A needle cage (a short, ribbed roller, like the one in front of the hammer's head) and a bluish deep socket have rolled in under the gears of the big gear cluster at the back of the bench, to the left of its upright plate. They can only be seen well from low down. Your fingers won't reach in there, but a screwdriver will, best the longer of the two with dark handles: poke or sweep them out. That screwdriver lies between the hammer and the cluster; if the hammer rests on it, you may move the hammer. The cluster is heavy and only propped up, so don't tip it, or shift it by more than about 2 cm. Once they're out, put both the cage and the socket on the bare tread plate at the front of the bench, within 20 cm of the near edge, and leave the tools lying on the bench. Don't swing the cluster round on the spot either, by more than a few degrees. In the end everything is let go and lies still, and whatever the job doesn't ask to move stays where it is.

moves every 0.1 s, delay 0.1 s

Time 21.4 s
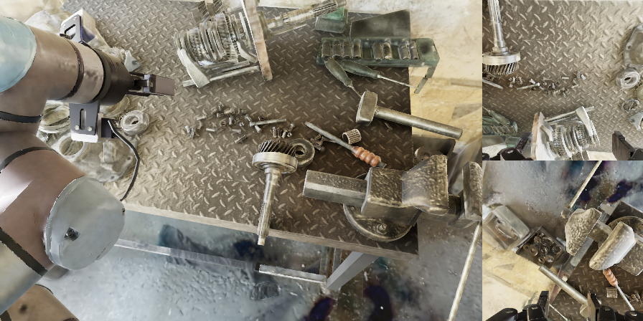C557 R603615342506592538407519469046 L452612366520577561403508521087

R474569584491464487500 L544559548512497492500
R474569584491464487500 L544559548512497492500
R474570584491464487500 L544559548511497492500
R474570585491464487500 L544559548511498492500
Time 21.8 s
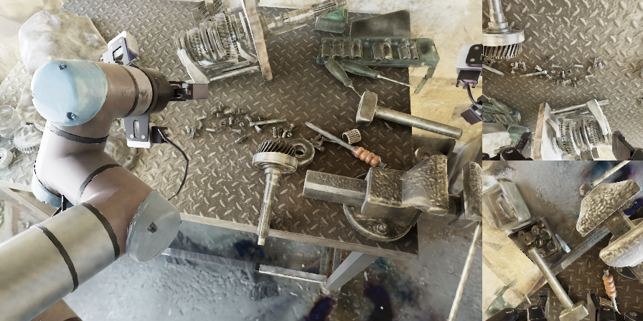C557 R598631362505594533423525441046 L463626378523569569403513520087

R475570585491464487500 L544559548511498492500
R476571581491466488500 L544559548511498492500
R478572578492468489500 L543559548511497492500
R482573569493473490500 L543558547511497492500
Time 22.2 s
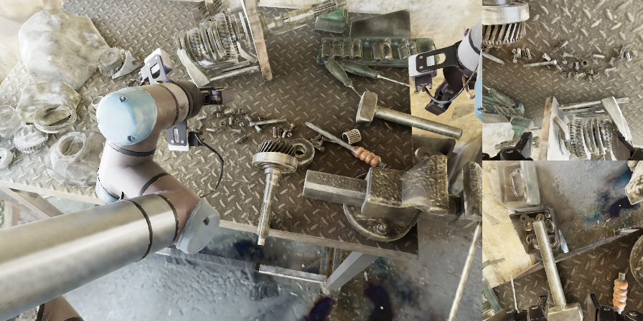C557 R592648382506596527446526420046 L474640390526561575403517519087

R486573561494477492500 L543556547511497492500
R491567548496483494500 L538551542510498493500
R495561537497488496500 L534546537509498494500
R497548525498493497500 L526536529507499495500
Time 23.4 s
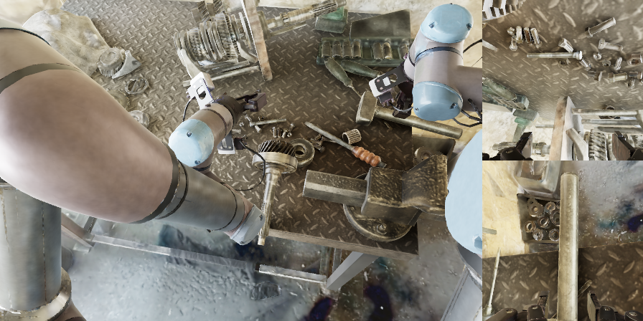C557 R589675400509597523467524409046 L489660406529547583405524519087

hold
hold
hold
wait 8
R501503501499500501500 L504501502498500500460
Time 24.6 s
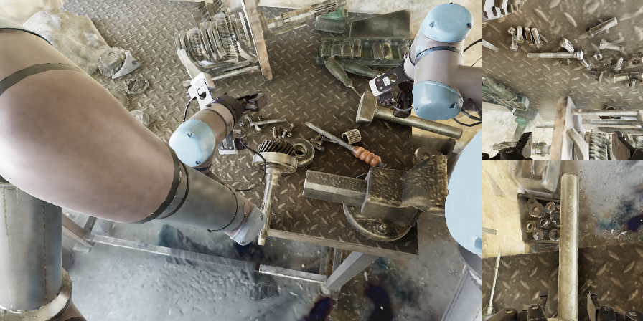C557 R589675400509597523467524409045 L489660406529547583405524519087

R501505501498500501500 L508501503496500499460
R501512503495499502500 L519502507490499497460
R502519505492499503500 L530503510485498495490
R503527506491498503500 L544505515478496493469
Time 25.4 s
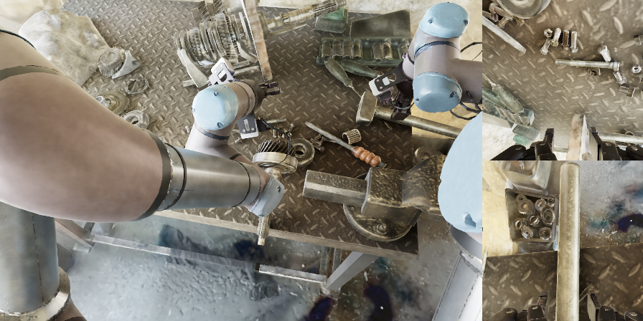C557 R590683402504599514468514406045 L506663412530567568407536506041

R502527504 L578507526461493488500
R501521503 L579510529460493488500
R501516502 L581511531461493488500
R501511502500500500460 L583513536462493489500
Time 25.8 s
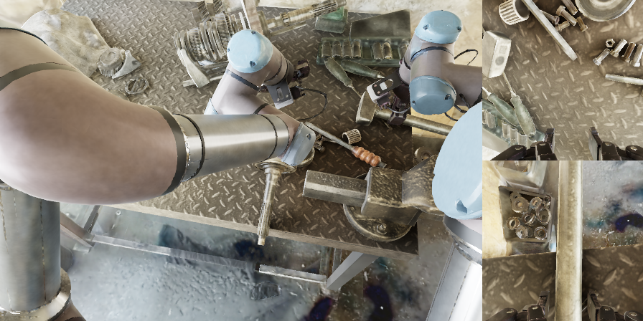C557 R590688403504599511468512406045 L525665418534583545411544488041

R501508501500500500460 L584515539463493489500
R501505501500500500460 L580519542466494491500
R501504501 L575522544469494491500
R501504500500500500468 L562524541475495493500
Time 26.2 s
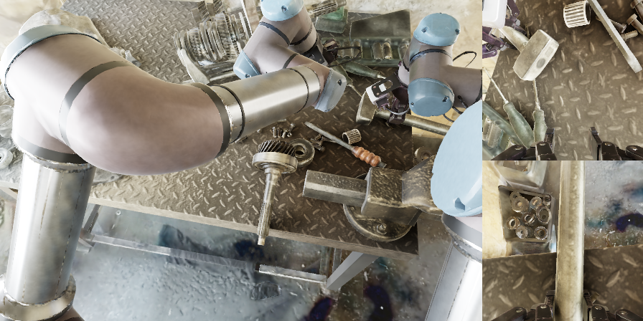C557 R590689404504599512468512406031 L546669428540589521416545470041

R501504500499500500469 L550525537480496494500
R501504500499500500469 L534523529487497496500
R500504500499500500469 L522521522492498498500
R500504499 L512515514496499499500
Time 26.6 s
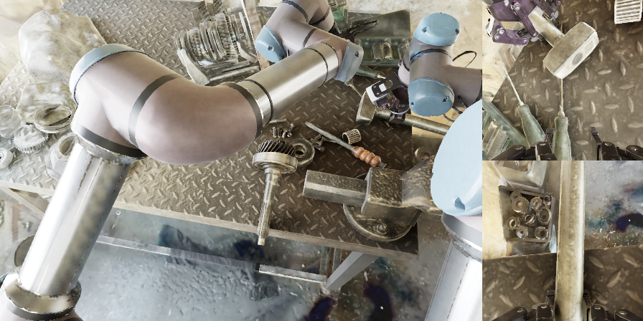C557 R590689404504599512468512406031 L557674436543590508419543461041

R500504499 L506511509
R500504499 L502507505
R500504499 L501504503
R500504499 L500503501
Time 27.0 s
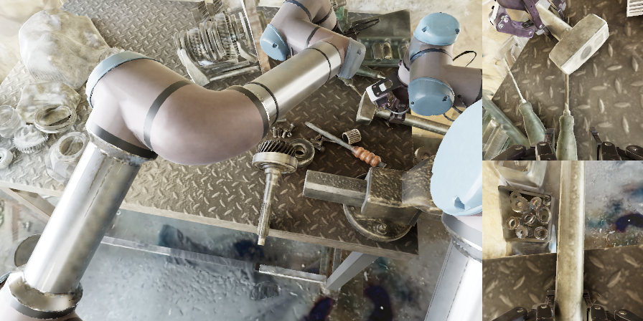C557 R590689404504599511468512406031 L559676438544590507419543460041

R500504499 L500502501
R500504499
R500504499
R500504499
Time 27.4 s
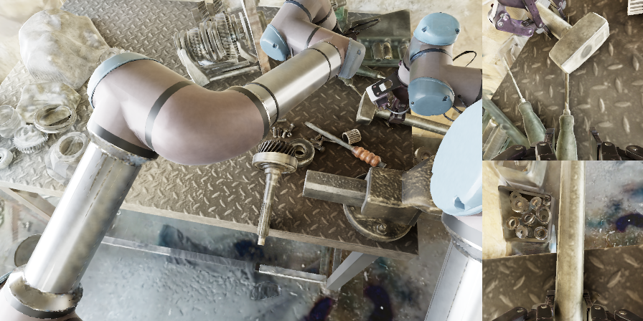C557 R590689404504599511468512406031 L559677438544590507419542460041

R500504499
R500504499
R500504499
R500504499 L501503502
R500504499 L503506504499500501500
R500504499 L506515509498499502500
R500504499 L508522514498499503500
R500504499 L509528518498499503500
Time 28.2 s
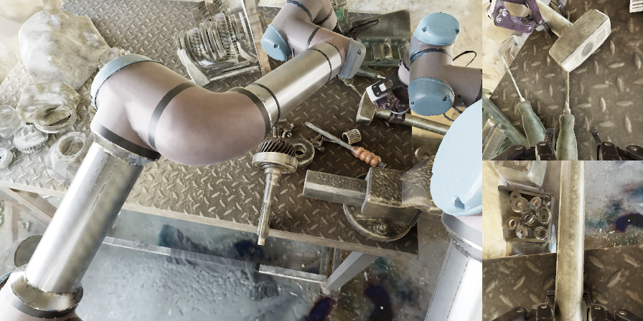C557 R590689404504599511468512406031 L560679440543590506419541459041

R500504499 L510532520499499503500
R500504499 L509530518
R500504499 L507527515
R500504499 L505521511
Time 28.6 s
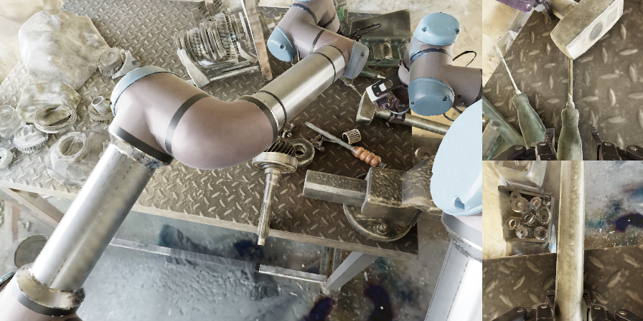C557 R590689404504599511468512406031 L562686444541591505418539458041

R500504499 L503515508
R500504499 L502509505
R500504499 L501505503
R500504499 L500503502500500500460
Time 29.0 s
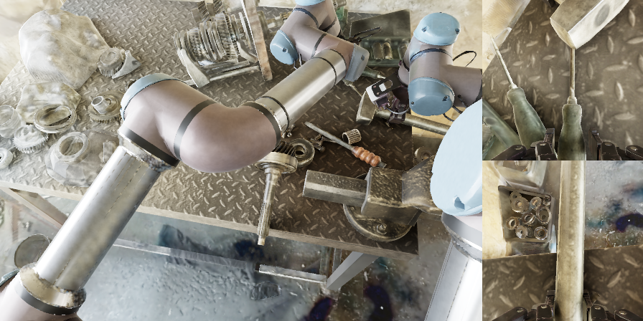C557 R590689404504599511468512406031 L563689446541591505418539458041

R500504499 L500502501500500500460
R500504499 L499501501500500500460
R500504499
R500501499 L500500500500500500468
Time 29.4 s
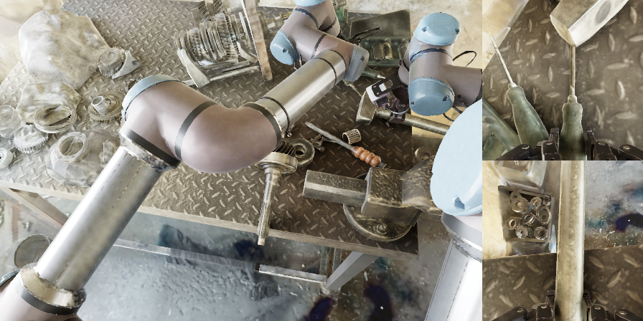C557 R590689404504599511468512406031 L563690446540591506418539458031

R500499499497500500490 L500500500500500500468
R500493499494499500490 L500500500500500500468
R500486499491499500490
R500480499489499500490
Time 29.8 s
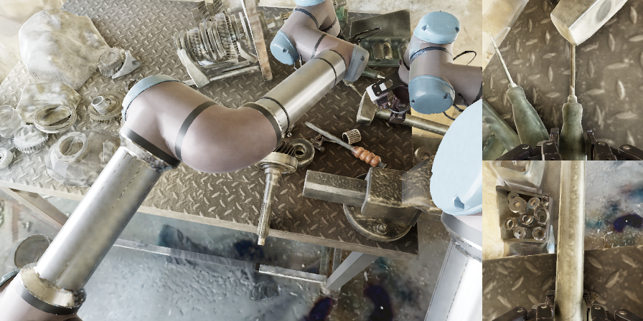C557 R590689403504600508468509406031 L563690446541591506418539458031

R500475500487499500490
R500478500489499500490
R500481500490499499490
R500487501494499499490
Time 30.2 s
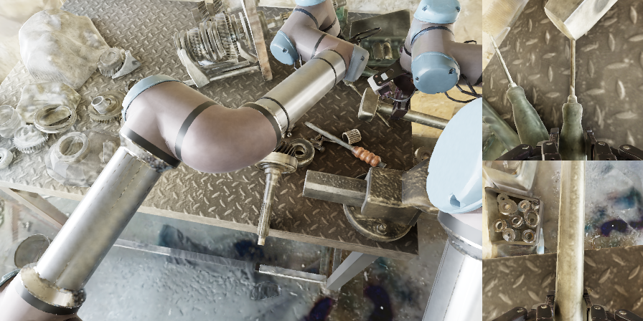C557 R590683403503600498468499405031 L563690446541591506418539458031

R500492501496500499490
R500496501
R500498501
hold
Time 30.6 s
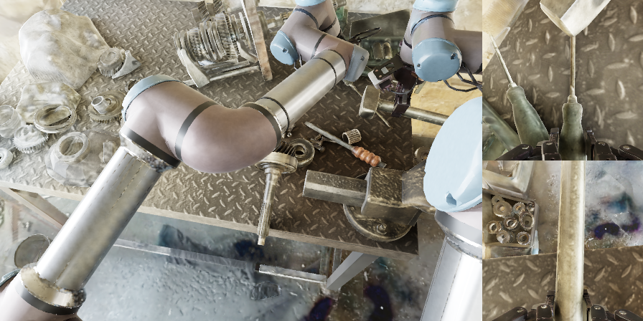C557 R590682403504600494468496405031 L563690446541591506418539458031

hold
hold
hold
hold
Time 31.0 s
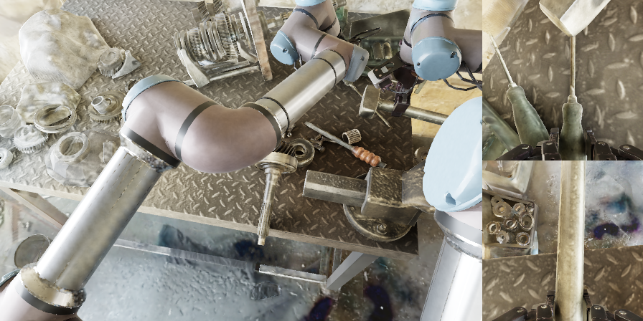C557 R590682403504600494468496405031 L563690446541591506418539458031

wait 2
L495497497501498501490
L491494495501496501490
L478490488502488503490
L468486481503482504490
L454483471503473505490
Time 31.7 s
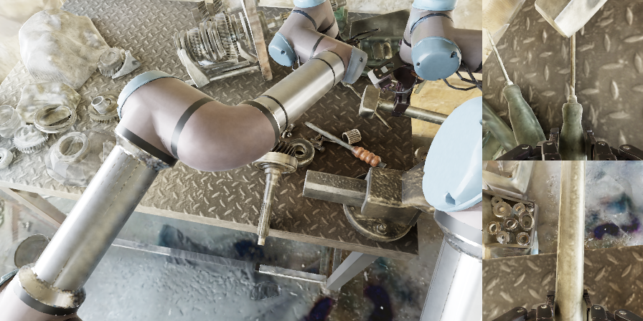C557 R590682403504600494468496405031 L560689445538592509420538453031

L443482463503466505490
L431483457502462505490
L423485453501459505490
L414485451500459504490
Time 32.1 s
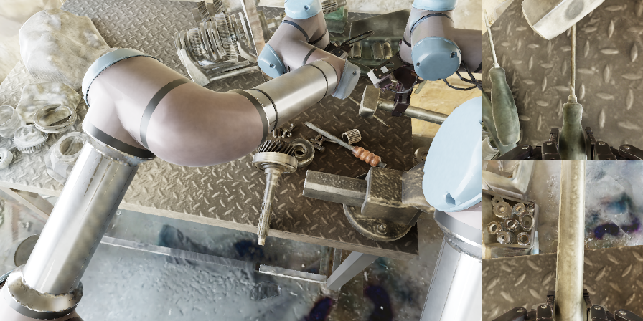C557 R590681403504600495468496405031 L545686436530593520435535433031

L408486451499459504490
L402486453498461504490
L398486456498463504490
R500503500 L393486465498468503490
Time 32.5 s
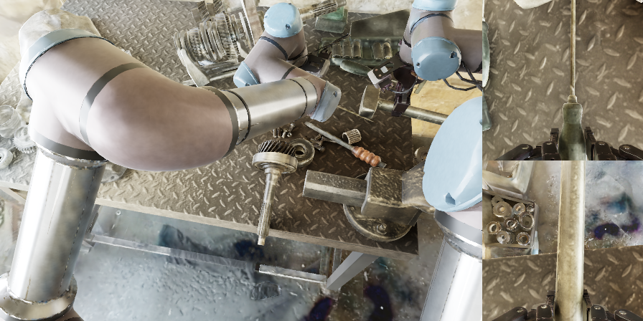C557 R590682403504600494468496405031 L523683425518595527459532414031

R500506500 L391485472498472503490
R500513500 L388484482498478502490
R500520500 L387483490498483501490
R500523500 L386483496498486501490
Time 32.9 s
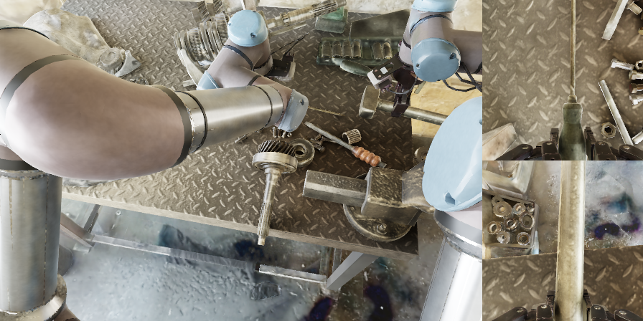C557 R590683403504600495468496405031 L496680419509596528479529407031

R500524500 L386483500498488501490
R500519500 L386483501498489501490
R500515500 L386483502498489500490
R500510500 L386483502498489500490
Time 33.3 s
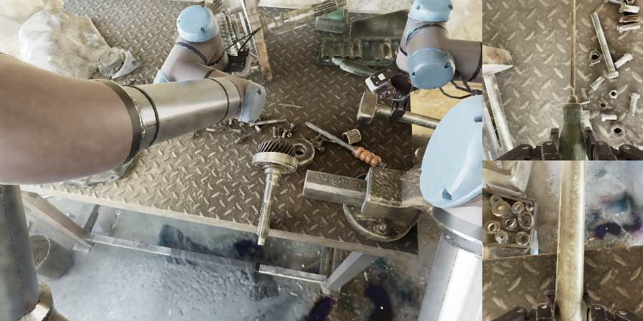C557 R590688403504600495468496405031 L468676420506596527488527405031

R500506500 L386483502498489500490
R500504500500500500525 L387484501498488501490
R500503500500500500525 L388485500498487502490
R500502500500500500525 L390486498498485503490
